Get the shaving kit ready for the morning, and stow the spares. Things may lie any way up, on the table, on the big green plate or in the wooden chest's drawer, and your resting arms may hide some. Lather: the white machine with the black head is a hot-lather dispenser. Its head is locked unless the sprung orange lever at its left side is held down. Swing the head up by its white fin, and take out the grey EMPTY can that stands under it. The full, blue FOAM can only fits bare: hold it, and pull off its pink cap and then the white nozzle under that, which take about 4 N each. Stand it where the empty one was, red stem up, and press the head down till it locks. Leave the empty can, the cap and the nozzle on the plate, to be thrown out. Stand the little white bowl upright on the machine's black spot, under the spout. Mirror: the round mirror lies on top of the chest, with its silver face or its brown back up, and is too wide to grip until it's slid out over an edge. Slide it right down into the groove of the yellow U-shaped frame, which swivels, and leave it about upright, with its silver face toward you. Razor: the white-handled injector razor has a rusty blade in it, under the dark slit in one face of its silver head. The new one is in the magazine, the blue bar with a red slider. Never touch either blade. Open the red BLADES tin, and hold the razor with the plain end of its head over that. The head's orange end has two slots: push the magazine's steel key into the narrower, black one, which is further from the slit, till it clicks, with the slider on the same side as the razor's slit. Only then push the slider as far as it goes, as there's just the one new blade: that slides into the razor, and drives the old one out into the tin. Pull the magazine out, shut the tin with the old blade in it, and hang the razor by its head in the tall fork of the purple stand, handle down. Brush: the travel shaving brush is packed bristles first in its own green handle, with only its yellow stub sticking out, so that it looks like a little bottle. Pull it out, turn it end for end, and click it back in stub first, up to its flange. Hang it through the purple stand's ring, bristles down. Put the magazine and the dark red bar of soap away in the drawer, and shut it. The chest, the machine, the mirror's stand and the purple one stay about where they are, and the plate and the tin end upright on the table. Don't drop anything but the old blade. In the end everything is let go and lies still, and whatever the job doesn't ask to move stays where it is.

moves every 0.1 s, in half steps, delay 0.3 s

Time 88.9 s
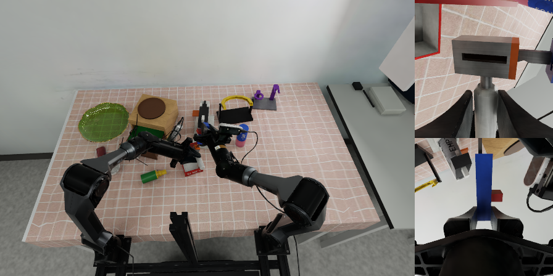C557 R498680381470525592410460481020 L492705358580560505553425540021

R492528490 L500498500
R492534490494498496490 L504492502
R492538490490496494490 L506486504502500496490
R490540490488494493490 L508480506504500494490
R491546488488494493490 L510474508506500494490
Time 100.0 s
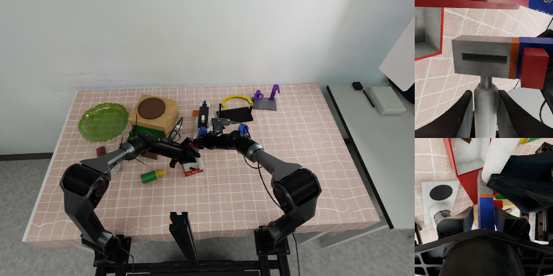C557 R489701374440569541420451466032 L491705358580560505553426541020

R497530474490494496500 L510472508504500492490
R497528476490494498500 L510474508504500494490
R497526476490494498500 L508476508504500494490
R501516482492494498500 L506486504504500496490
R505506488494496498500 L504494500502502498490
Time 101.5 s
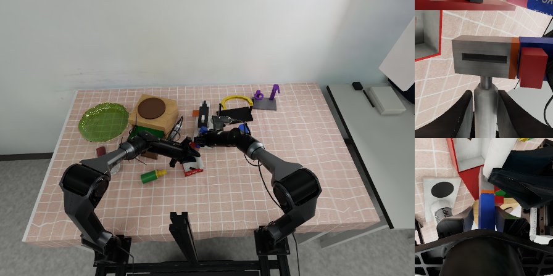C557 R490699375441570541419452466032 L491705359580560505553425540020

R502490496 L502504496
R502490496 L502504496
R502490494 L502504496
R502490494 L502504498
R502490496 L502502498
R502492496
R504492498
R504492498
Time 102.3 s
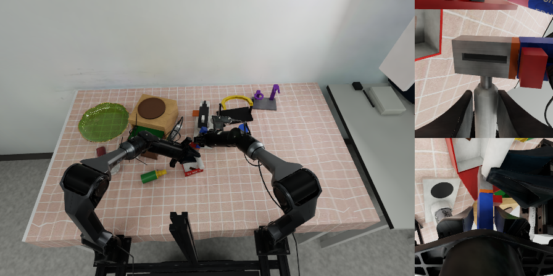C557 R490699375441570541419451466032 L492705359580560504554426540020

R504492498
R502492496
R502492496
R502492498
R502494498
R502494498
R500494498
R500494498
R500494498
R500494498
R500494498
R500496498
R500496498
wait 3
R504494496502500502511
R506492496502500502511
R517484489500500500506
R525478481
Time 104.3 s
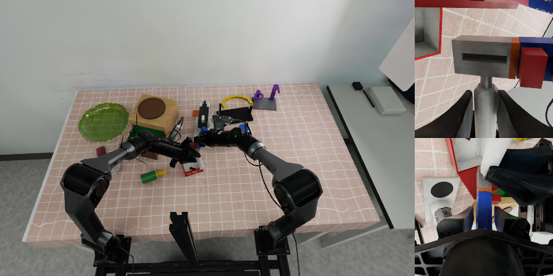C557 R490698375441569541420451466035 L492705358580560504554426540020

R543472476500502498500 L498498498
R557472477502504494500 L496496498
R584478494517514483500 L490486494494502504490
R606486511527524473500 L482476491488502507490
R625476530552530466500 L471468489483500513490
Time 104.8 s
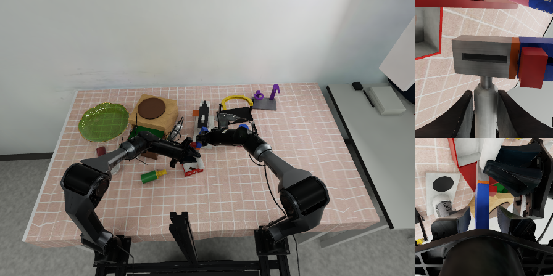C557 R495691373440568543420452465043 L492705358580560504554426540020

R634460547572532463500 L461462488481498517490
R609428531590520468500 L444460491481494523490
R577402514599504473500 L436462493479490527490
R531404483589488480500 L424464494482486531490
R498428468565478489500 L446474497489490523490
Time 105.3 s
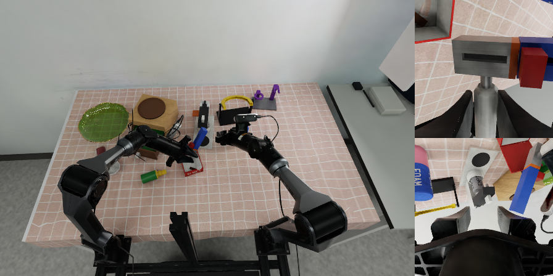C557 R517685376462560570408479468043 L488701356575566496560435547020

R465434440562462493500 L442474499493488524490
R435456403554444495500 L430456493513498519490
R412470372552430493500 L415436484531506516490
R405498361536424494500 L405416467564528509490
R406518363524424491500 L404410453586544506490
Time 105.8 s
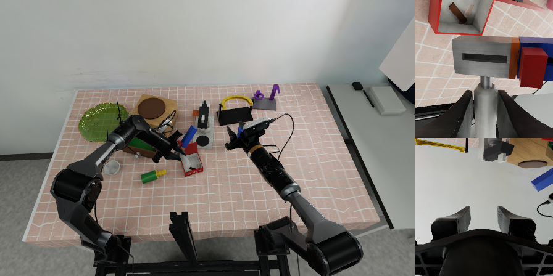C557 R522669371458520589411512455043 L477696355562578492568452556020

R415532386510430494500 L417418440602560509490
R425536404504436494500 L429428436607568513490
R437534427498446498500 L470446451605578515490
R449534443496452498500 L505458470599584515490
R466530462492466500500 L552468493594590511490
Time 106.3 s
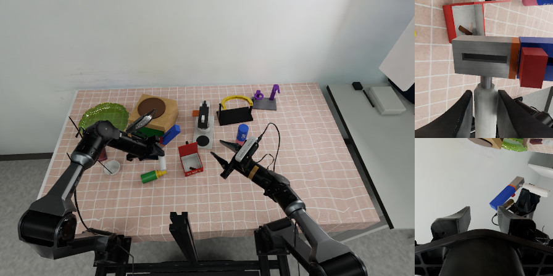C557 R505668345421505561443531424043 L459678345559579515579440510020

R477524473492474500500 L582470508590596506490
R487514483494486502500 L602472511590596502490
R492510492496492502500 L610476511590596498490
R496506498496496502500 L612476507590590496490
R496506498 L612478501588586492490
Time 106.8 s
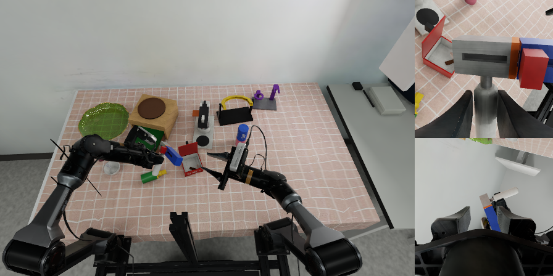C557 R497672335408506539465532412043 L464671337567571523560467427020

R496506498 L600480497578572492490
R498506500 L588482496569562489490
R498506500 L564486499551540490490
R498506500 L544488502534524492490
R496506500 L524490507516508493490
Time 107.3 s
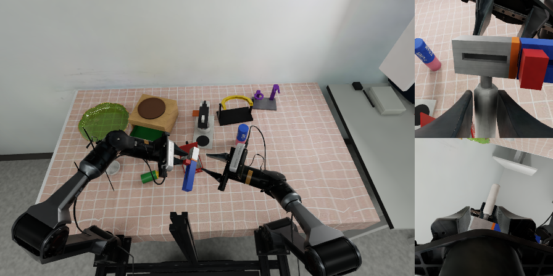C557 R496672335407506537467532411043 L485670334580559510498520402020

R496506500 L512492511506500494490
R496506500 L507494512502496496490
R496506500 L506494510500494496490
R498506500 L506494510500494496490
R498502498 L504496510500494496490
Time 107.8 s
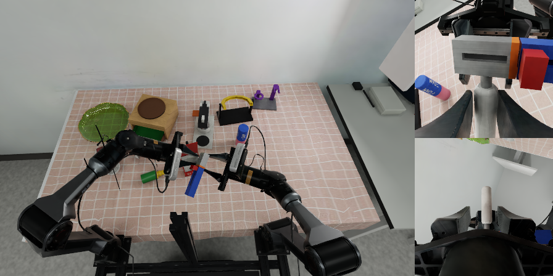C557 R496672335407506537467532411043 L491669333583555506482538409020

L503496512500494496490
L504496510498494496490
L504496510498494496490
R498502498 L504496510498494496490
L504496510498494496490
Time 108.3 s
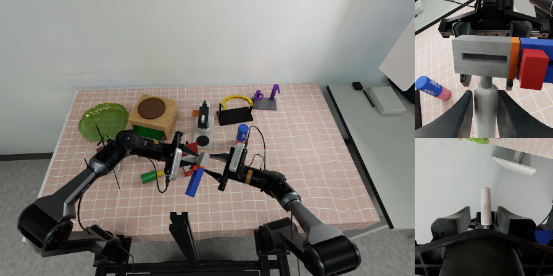C557 R496673335407507537467531411043 L491669333583555507482539410020

L504496510498494496490
L504496510498494496490
L504496510498494498490
L502498508
L500500504
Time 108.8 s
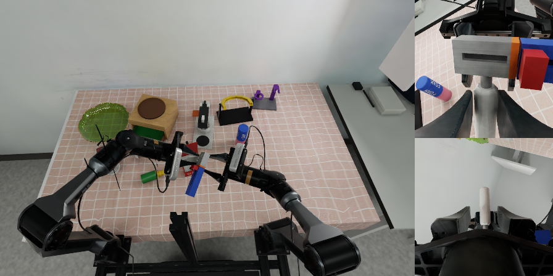C557 R496673335407506536467531411043 L492669334584554507482539410020

hold
hold
R496502502
R494504504
R485506513500504502500
R477510519
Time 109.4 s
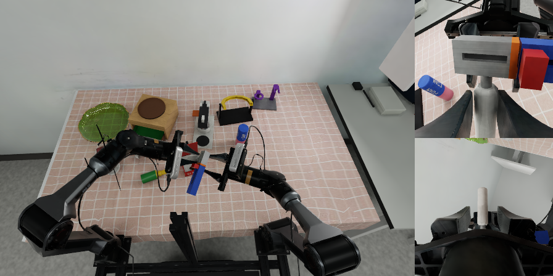C557 R496673335407506536467530410043 L492669334584554508484538409020

R471512525502506498500
R467514526502508496500
R469508527502506496500
R471502525504506498500
R477496519504504498500
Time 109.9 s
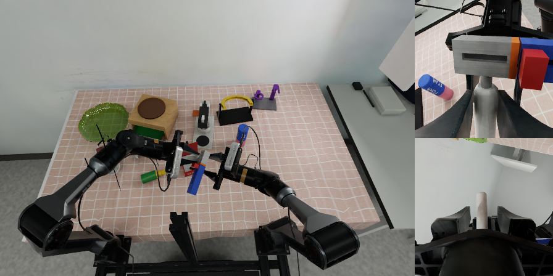C557 R492675337407506536467527410043 L492669335584554509485538409020

R481496515504504498500
R489496512
R494496510
R498496508
R498494506
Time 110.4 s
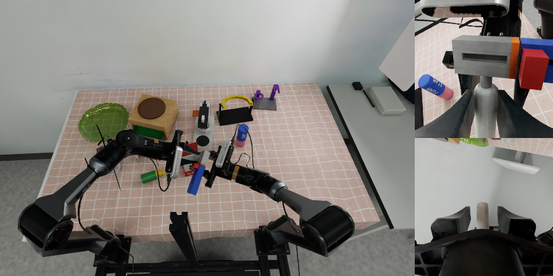C557 R486677340408507538465526410043 L492669335584554509485538409020

R498494506
R500494506
R500494506506502498466
R500494506506500498466
R500496506504500498479
R498496504504500498489
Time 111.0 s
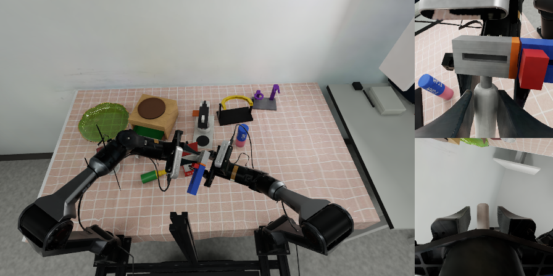C557 R486677340408507538465526410036 L492669335584554509485538409020

R498494502504500498489
R498494502504500498489
R498494502
R498494502
R498496504
R500494504
R500494504 L500498500500500498518
R498494504 L500500500502500498518
R498494502 L500500500500502500512
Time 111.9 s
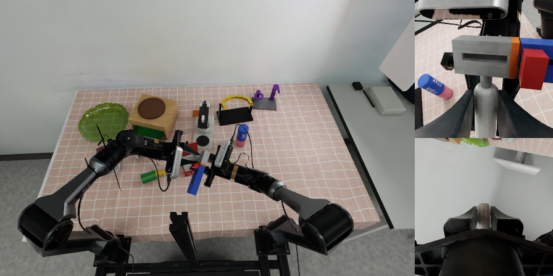C557 R486677340408507539465527410020 L492669334584554508485538409020

R498492502
R498490502 L498504498
R498490502 L498508496
R498490502 L496510496
R498488500 L496510496
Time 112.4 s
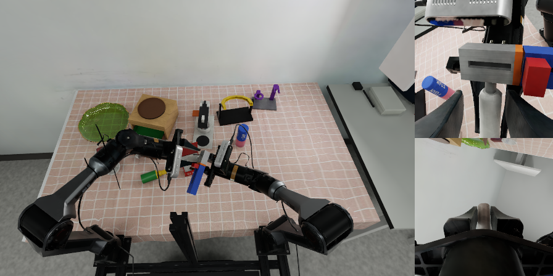C557 R486678341408508539464527410020 L492667335585553510486539409037

R498490500 L486506495
R498490502 L478500495
R502488502494502506490 L462488492
R504488502485504511490 L450480490
R510488502465510524490 L453482488
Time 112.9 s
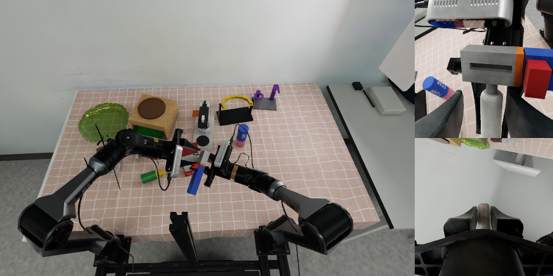C557 R486678341408508539464527411020 L492667335585553510486539409037

R516488503446516535490 L459488486
R524488509426522548490 L473496489
R527486517413524558490 L482502491
R520490549405528567490 L492506496498500502500
R509494572400530573490 L496506500
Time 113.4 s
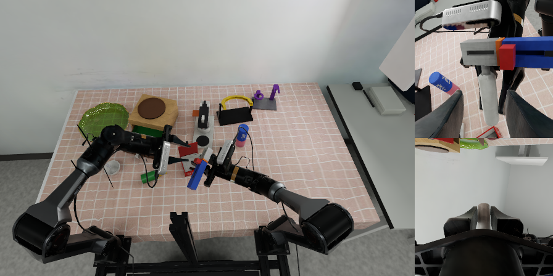C557 R487679341410507543457502410020 L484662335585552510487540409037

R497504596406532574490 L509492518494492494509
R489508608416532572490 L520480537491484488509
R490502590441526557490 L535464564485474477505
R491498568460518542490 L544458582481468471500
R494486536483510525490 L542462580479470473500
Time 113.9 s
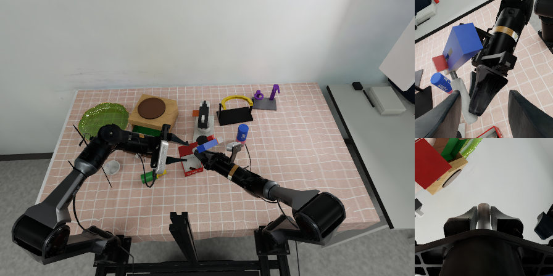C557 R490682355420505560455428447020 L484659336586550511489540409043

R493480514497502514490 L537468572481472475500
R494476504506500508490 L526482549485482483500
R494474502508498504490 L516494535489488487500
R494474502510498504490 L509504518490494494500
R494474500510498504490 L506510508492498498500
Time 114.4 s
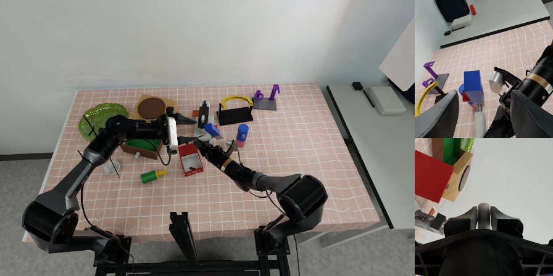C557 R489685365427506568468409474020 L492650350590536525514532406046

R494476500510498504490 L504512504
R494476500510498502490 L502514502
R496476500508498502490 L502514502
R496478500508498502490 L502514502
R496478500508498502490 L502514502
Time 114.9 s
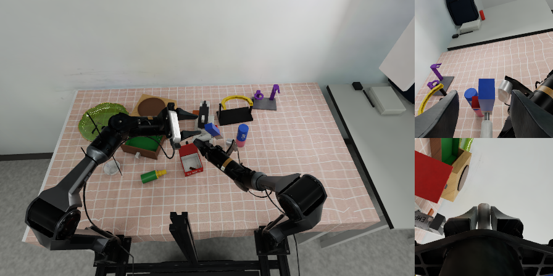C557 R489685366427505568469409474020 L494648353590532528519529406046

R494476498508498502490 L502514502
R494476498508498502490 L502514502
R494478498508498502490 L502512502
R496478500508498502490 L500510500
R496478500508498502490 L500506498
R496478500508498502490 L500504498
R494476498508498502490 L500506498
R494476498508498502490 L500506498
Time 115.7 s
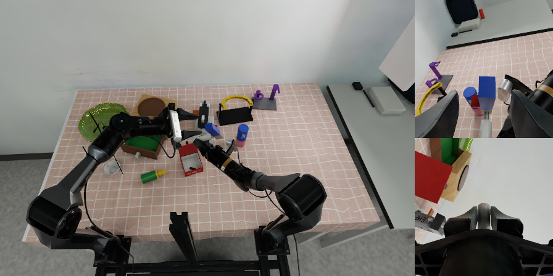C557 R489685366427505568469409474020 L494649354590533528519527406046

R496478500508498500490 L500504498
R498480500508500500490 L500504498
R496480498508500500490 L500504498
R496482498508498500490 L500504498
R498482498508498500490 L500504498
R498482498508498500490 L500504498
R498482500506500502490 L500504498
R498482500506500502490
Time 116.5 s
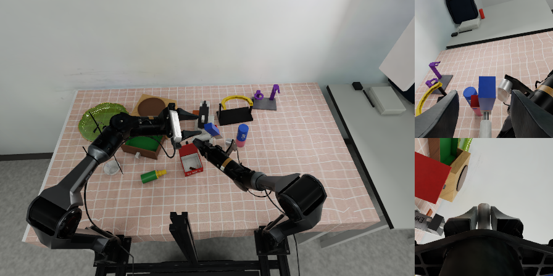C557 R489684366427504568469409473020 L494649354590533528519527406046

R498482500508498502490
R498482498508498500490
R498482498508498500490
R498482500506498500490
R498482500506500500490
R498484500506500500490
R500484500506500500490
R498484498506498500490
R498484498506498500490
R498484498506498500490
R498484500506500500490
R500484500506500500490
R498484500506500500490
R498484498506498500490
R498484498506498500490
R498484498506498500490
R498484500506500500490
R498484500506500500490
R498484498506500500490
R498484498506498500490
R500484500506498500490
R500484500506498500490
R498484498506500500490
R500484500506500500490
R500484500506500500490
R500484500506500500490
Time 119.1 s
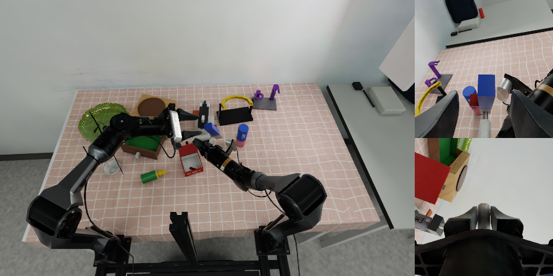C557 R489684365427504568470409473020 L494650354590533528519527406046

R498484498508498500490
R498484498506498500490
R498484498506500500490
R500484500506500500490
R500484500506500500490
R500484500508500500490
R498484498506498500490
R498484498506498500490 L502502502
R498484498506498500490 L504504502
R500484500506500500490 L514512507502502498500
R500484500506500500490 L523522511500502496500
R498484500506500500490 L531528516500502494500
R498484498506498500490 L533528522
R498484498506498500490 L531522522502500496500
R498484498506498500490 L529516519
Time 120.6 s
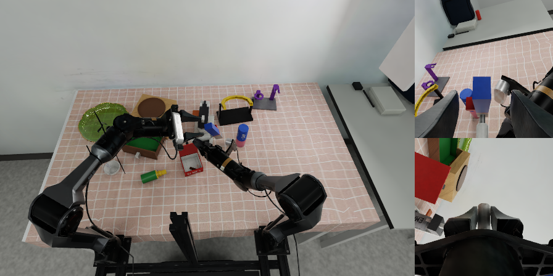C557 R489684366427504568470409473020 L496652353591532525517527405046

R500484500506500500490 L525510515
R500484500506500500490 L521504513
R498484500506500500490 L513498513
R498484498506498500490 L508494510
R498484498506498500490 L504492510
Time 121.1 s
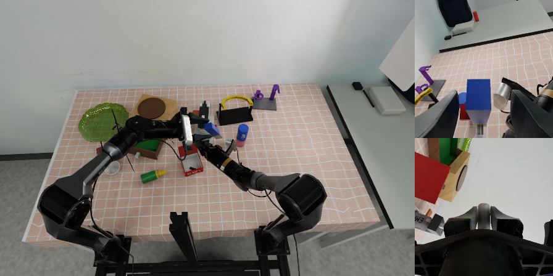C557 R489684366427504568470409473020 L503657356592531524516526405046

R498484498506498500490 L504492510
R498484500506500500490 L502492508
R500484500506500500490 L502492508
R500484500506500500490 L502492508502496498463
R498484498506498500490 L500492508502496498463
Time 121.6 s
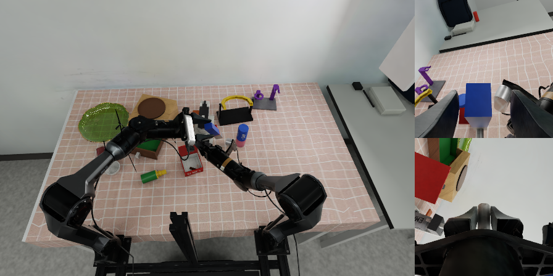C557 R489684366427504568470409473020 L504657356592531524516527405046

R498484498506498500490 L500492508502496498477
R500484500506500502490 L502496500500500498490
R500484500506500502490 L502496500500500498490
R500484500506500502490 L502496500500500498490
R498484498506498500490 L502496500
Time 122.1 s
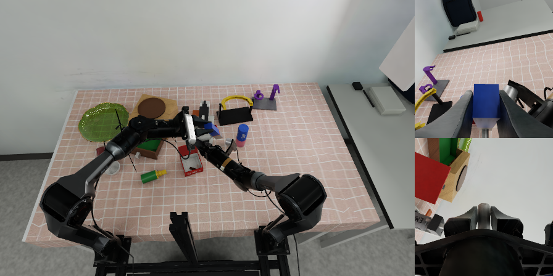C557 R489684365427504568469409473020 L504657357592530526518527406020

R498484498506498500490 L502496500
R500484500506500502490 L502496500
R500484500506500502490 L502496500
R500484500506500502490 L502496500
R498484498506498500490
R498484498506498500490
R498484498
R498484498
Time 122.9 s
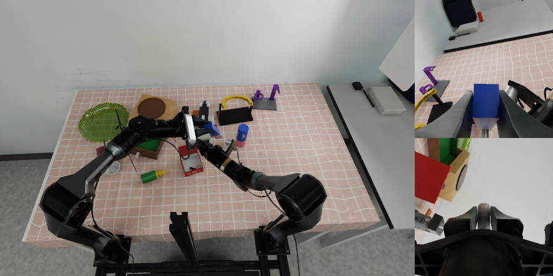C557 R489684366427504568469409472020 L504657357592530526518527406020

R498484498
R498484498
R498484498
R498486498
R498486498
R498488498
R498488498
R496488498
R496488498
R496488498
R498488498
R498488498
R496490498
R496490498
R496490498
R498490500
R498490500
R498490500
R496490498
R496490498
R498492498
R498492500
R498492500
R498492500
R498492500502500502514
R496492498502500502509
R498492498502500502505
hold
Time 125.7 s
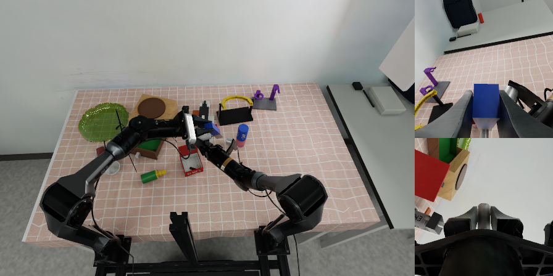C557 R489683366427504568469409472021 L504656357592529527519527406020

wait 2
L498500502
hold
L494500504498492498490
L490500506496486496490
L485500511492476492490
L481500517490468490490
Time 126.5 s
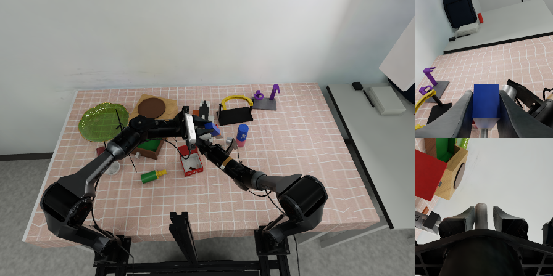C557 R489682366427503568469409471029 L504656357592529526518527405020

L477500521489464487490
L475502521489462487490
R502498502 L475502521488464489490
L475504519490466490490
L479504517492474494490
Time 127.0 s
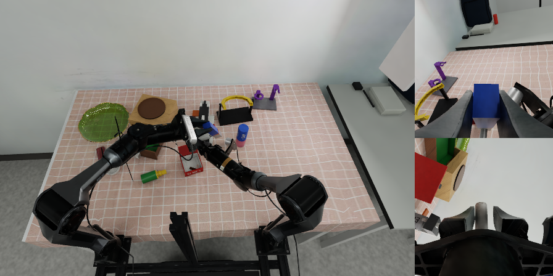C557 R488683365426503568470409471029 L502656358589526538534521408020

L481504515494480496490
L485504511498488498490
L488504507498490500490
L490504508500494502490
L492506506
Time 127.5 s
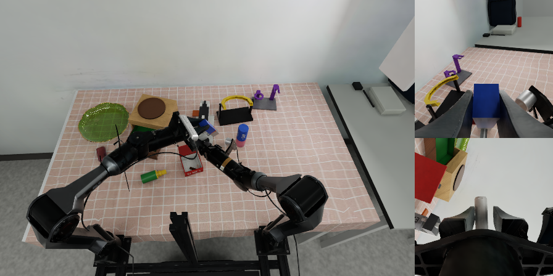C557 R488682365426503568470409471029 L500656360583523552550514414020

R502500502500500500480 L492504506
R502500502500500500480 L492504506
R500498502502500500489 L494508506
R500496502500500502489 L494508506
R500496504500500502489 L494508506
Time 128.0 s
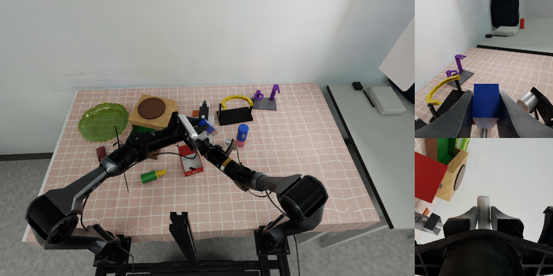C557 R489683365427503568469409471020 L500655360582522553551513415020

R500498502 L494508506
R500498502 L494508506
R500496504 L494508506
R500496502 L494506504
R500496504 L494506504
R500496504 L494506504
R500496502 L496506504
R500496504 L496506506
R500496504 L494506504
R500498504 L494506504
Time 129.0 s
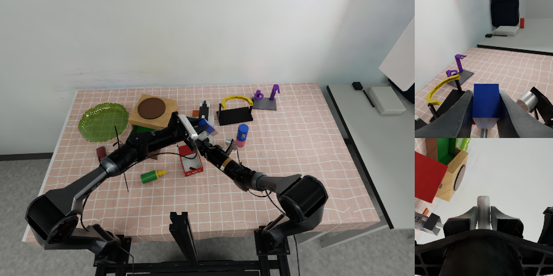C557 R488683365426503567469410470020 L500655360582523553551513415020

R500496504 L496506504
R500496504 L496506504
R500496504 L494506506
R500496504 L494506504
R500496504 L496506504
R500498504 L496506506
R500498504 L494506506
R500496502 L494506504
R500496502 L496506504
R500498502 L494506506
L494506506
R500498502 L496506504
R500496502 L494506506
R500496502 L494506506
L496506504
L494506506
R500498502 L494506506
L496506504
L494506506
L494506506
L496506504
L494504504
R502500502 L494504504
R502502502 L494498502
R504506504498502498490 L492492502502498500490
R506510504 L492484500
R506514504496504496490 L490478498502498498490
R508520506494504496490 L488472495
R510524506492504494490 L486466495504498496490
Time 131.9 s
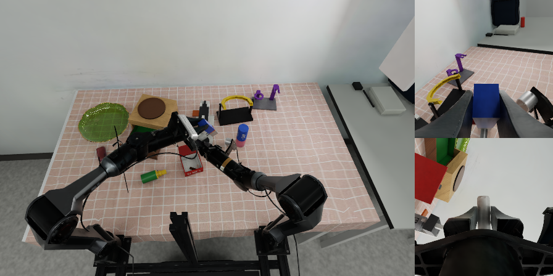C557 R488683365426502567470410470020 L499655360582523553551513415020

R512528509490506494490 L486458491504498494490
R514532509490506494490 L485450487504498494490
R516534509488506493490 L481438483504498494490
R517536511488508491490 L477430481504498494490
R521542513486510491490 L477424479502498492490
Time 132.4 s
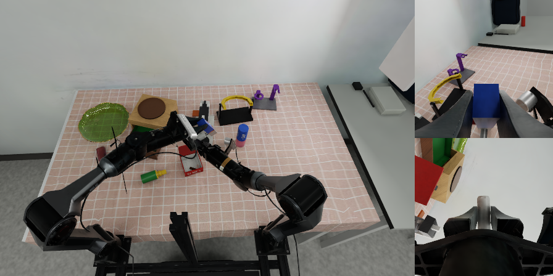C557 R487681364425501566471410468020 L499654360581524553552514415020

R523546515485510489490 L477420477502500490490
R527550517483512489490 L479422477503500488490
R529554517481512489490 L481422479503500484490
R531558520481514489490 L483426481501498484490
R531560520479514489490 L485428483501498482490
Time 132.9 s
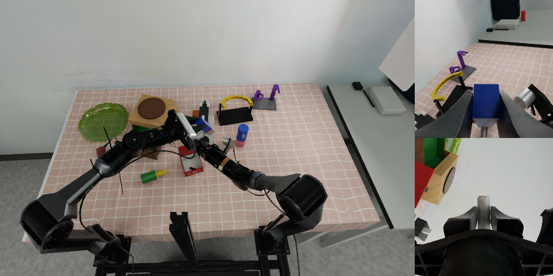C557 R485678363423497564473411463020 L497651358580528553551517415020

R533562520479514489490 L485428483501498482490
R533562522479514489490 L485430483503498482490
R533562522479514489490 L485430483503498480490
R533562522479514489490 L485430483503498480490
R533562522477514489490 L487432483501498482490
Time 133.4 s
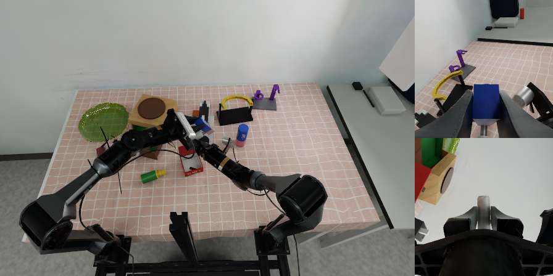C557 R485678363422496563474411462020 L497651358580529553550517415020

R533564522477514489490 L487432483501498482490
R533564522477514489490 L485432483501498480490
R533564522477516489490 L487432483501498480490
R535566524477516489490 L487432483501498480490
R535568524477516487490 L485430483501498480490
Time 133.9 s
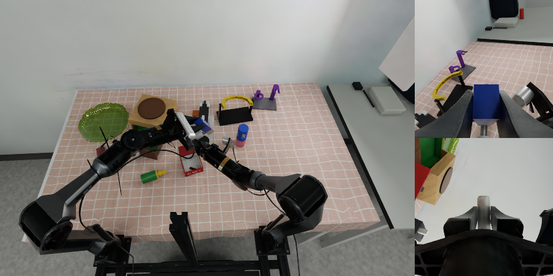C557 R485677362422495563474411461020 L497650357580529553549518415020

R535572524475516487490 L485422483503498480490
R537578524473516485490 L483416481503498478490
R539584524471518485490 L481406479503498476490
R541592526469518482490 L477398477505496476490
R543598526467518480490 L475388473507496474490
R545604526465520480490 L473380471507496472490
R549610526463520480490 L473374471509496470490
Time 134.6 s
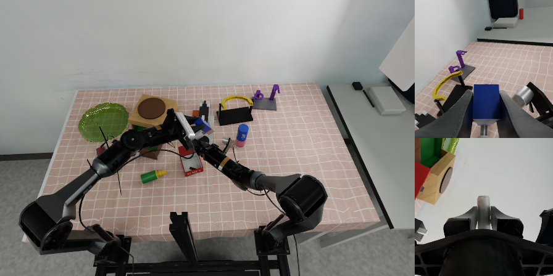C557 R485677362422495563474412461020 L496650357580529552549518415020

R551618526459522478490 L473368469509496470490
R551620528459522478490 L473368471510496468490
R551622528457522478490 L471368471510496468490
R553622529457522478490 L473368471510496466490
R553622529457522478490 L473370471510494466490
